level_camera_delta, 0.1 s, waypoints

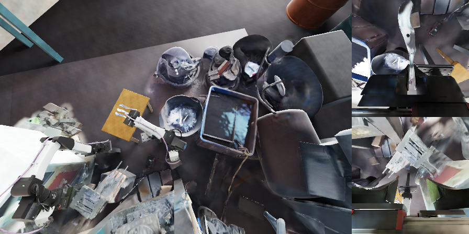R -599 889 -204, 11 88 -46, -97 0 -23, 87. L -20 1091 95, 8 96 -27, -97 1 -25, 11. Camera 1477, 1 96 27, 100 -1 0

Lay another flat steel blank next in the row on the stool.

R500500500500500500501 L476504478503498502489
